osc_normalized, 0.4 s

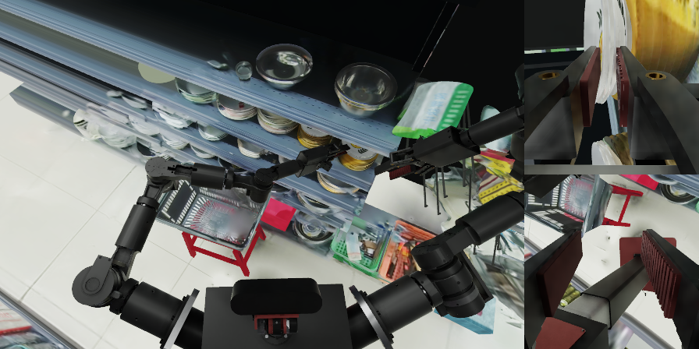R 308 -327 258, 15 45 -88, -5 -89 -46, 47. L 504 -276 94, 47 -82 -32, -16 28 -95, 12. Camera -95 13 962, 50 1 -86, -2 -100 -3

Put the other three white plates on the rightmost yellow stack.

[0.000, 0.000, 0.000, 0.000, 0.000, 0.000, -0.13, -0.022, 0.007, 0.023, -0.003, -0.004, -0.005, 0.47]
